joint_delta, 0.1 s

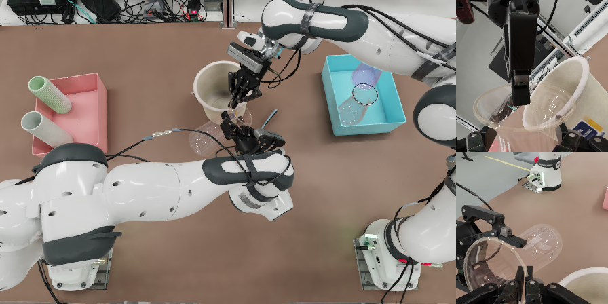R joints 13 30 26 -93 37 106 -108, 404 -12 257, -57 49 -66, 72 69 -11, 4. L joints -85 39 6 -97 73 89 -87, 371 -7 233, 92 38 -14, 15 -64 -75, 71. Camera -62 -14 1057, 35 2 -94, 0 -100 -2

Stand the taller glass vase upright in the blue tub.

R467541516529581501409496 L510474511463534506607460
